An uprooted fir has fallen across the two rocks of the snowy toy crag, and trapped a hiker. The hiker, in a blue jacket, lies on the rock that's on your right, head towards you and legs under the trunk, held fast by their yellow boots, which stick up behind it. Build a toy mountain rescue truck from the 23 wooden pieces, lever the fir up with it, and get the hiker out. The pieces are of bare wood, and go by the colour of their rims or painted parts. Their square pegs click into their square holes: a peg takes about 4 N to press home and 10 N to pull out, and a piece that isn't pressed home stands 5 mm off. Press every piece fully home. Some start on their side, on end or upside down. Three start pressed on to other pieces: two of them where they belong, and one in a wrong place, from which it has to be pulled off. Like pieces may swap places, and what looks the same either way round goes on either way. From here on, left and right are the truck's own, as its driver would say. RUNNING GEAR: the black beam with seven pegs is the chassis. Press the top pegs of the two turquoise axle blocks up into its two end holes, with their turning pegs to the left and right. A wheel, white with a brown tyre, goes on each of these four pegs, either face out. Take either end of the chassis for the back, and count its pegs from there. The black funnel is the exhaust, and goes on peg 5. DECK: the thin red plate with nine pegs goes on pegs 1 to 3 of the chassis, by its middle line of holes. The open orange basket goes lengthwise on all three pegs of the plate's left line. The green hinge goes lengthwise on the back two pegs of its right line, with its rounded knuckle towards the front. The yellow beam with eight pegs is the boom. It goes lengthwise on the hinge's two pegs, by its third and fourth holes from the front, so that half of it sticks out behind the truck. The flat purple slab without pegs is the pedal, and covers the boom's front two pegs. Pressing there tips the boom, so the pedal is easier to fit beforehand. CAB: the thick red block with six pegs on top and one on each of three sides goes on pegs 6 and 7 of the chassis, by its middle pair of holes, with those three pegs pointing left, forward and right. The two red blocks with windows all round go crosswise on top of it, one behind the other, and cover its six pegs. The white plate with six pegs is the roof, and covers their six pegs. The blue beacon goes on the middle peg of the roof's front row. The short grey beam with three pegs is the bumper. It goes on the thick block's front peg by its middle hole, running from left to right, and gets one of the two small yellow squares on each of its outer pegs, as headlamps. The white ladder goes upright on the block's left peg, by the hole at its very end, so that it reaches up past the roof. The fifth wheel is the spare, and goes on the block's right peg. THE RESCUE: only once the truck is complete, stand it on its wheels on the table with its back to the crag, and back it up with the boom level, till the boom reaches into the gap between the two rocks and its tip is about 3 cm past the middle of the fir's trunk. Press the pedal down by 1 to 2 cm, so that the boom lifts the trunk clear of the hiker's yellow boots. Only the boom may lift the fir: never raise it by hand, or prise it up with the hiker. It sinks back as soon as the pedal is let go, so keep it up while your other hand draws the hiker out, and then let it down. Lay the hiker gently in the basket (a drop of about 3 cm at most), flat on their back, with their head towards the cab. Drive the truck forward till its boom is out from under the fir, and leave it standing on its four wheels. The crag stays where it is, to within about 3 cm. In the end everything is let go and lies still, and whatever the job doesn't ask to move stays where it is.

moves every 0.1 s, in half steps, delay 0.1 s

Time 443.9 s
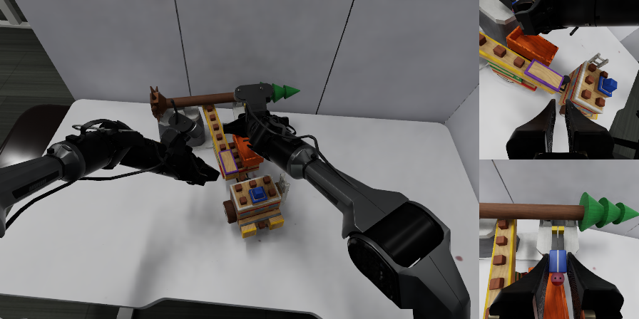C555 R505637371489563577599500514022 L484636331569570517556463426022

R495500460500486498490 L478446468543532505540
R495504454502482498490 L489448471541530503536
R495504458502482498490 L495452476536528502520
R496506464502484498490 L500452482532524500506
R496504480502490498490 L505454491524516497500
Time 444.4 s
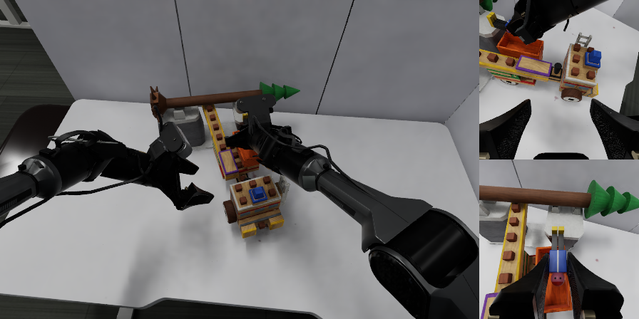C555 R504638362481564574597502524022 L479634324568571518539485409082

R496506484502492498490 L507454493524514497500
R498508486502492498490 L507454491522512495500
R498510486502492498490 L505454491524512497500
R498508486502492496490 L505454495524512497500
R499506490502494496490 L508454497522510495500
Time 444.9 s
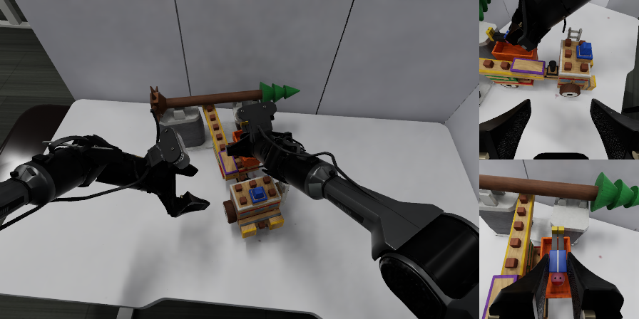C555 R504639359477564574596502528022 L478634322567572518533493406082

R499508490502494498490 L510456499517508494500
R499510488502494498490 L510456503515504494500
R499508492 L511454505513502492500
R500504496 L511454505511502493500
L511454505511502493500
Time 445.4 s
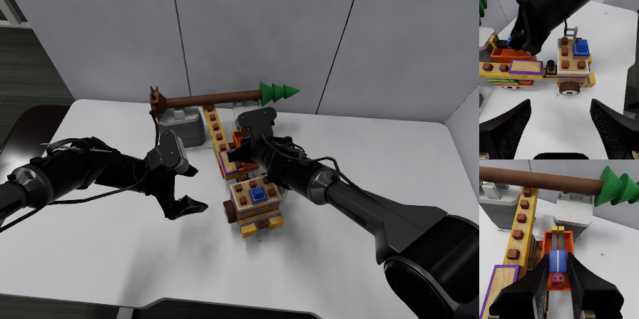C555 R504640357475564573595501531022 L478633321567572519530497404082

L511460505509502493500
L508472503505500495500
L506484501
L504492500
L502496500
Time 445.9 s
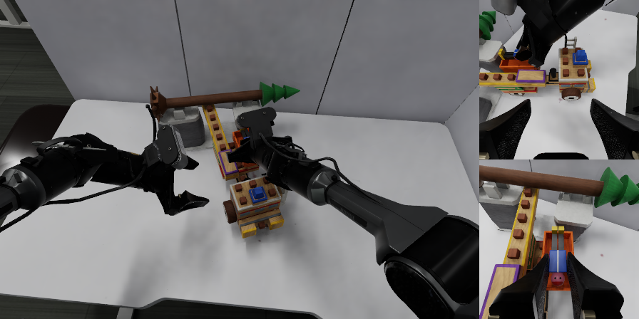C555 R504640357475564573595500532022 L479629322569569522529502404082

hold
hold
hold
hold
R503508506498502500490
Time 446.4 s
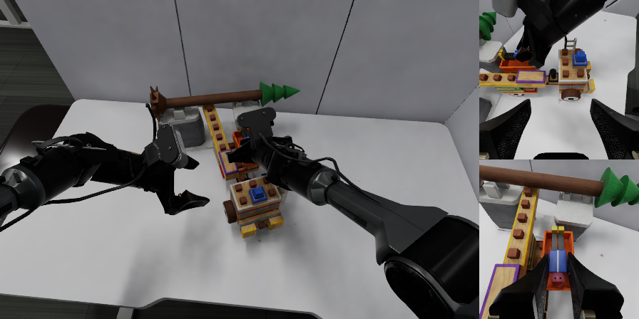C555 R504640357475564573595500532022 L479628322569569522529501404082

R503514510496504500490
R503514510
R501518508
R503524506
R503522506
R503522506
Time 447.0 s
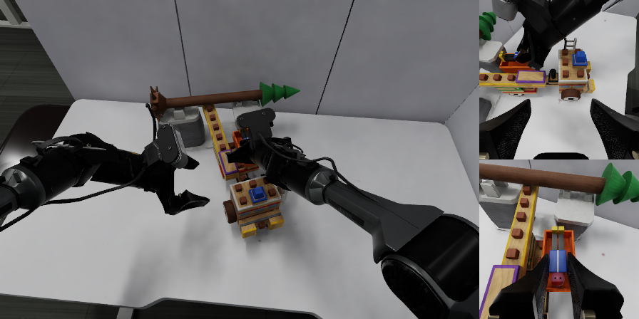C555 R504642357476564573595501531022 L479628322569569522529501404082

R502524504
R502524504
R504524502
R504520502
R504518502
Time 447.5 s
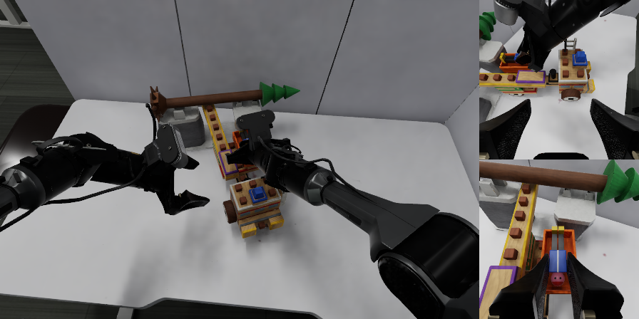C555 R503643357475563573595501531022 L479628322569569522529501404082

R502516502498500498514
R504516502498500498506
R504514502
R504510502
R504506502
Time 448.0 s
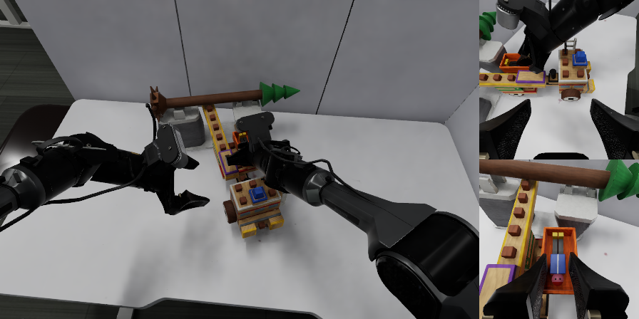C555 R503645357475564573595501531028 L479628322569569522529501404082

hold
hold
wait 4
R501480494
R502460486
R516436480500502500500
